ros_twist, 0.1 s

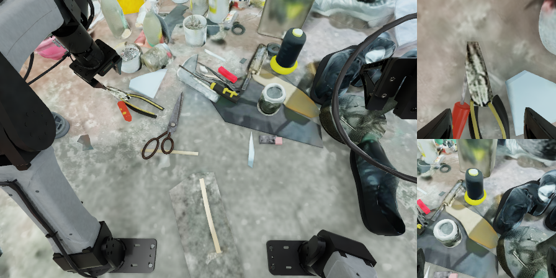R 273 -277 311, 85 -2 -52, -1 -100 2, 98. L 448 294 85, 15 1 -99, 80 -59 11, 58. Camera 56 4 551, 40 1 -92, 1 -100 -1

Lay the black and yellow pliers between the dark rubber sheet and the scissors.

right_twist: {linear: {x: 0.000, y: 0.000, z: 0.000}, angular: {x: 0.00, y: 0.00, z: 0.00}}
right_gripper: {position: 0.098}
left_twist: {linear: {x: 0.000, y: 0.000, z: 0.000}, angular: {x: 0.00, y: 0.00, z: 0.00}}
left_gripper: {position: 0.059}
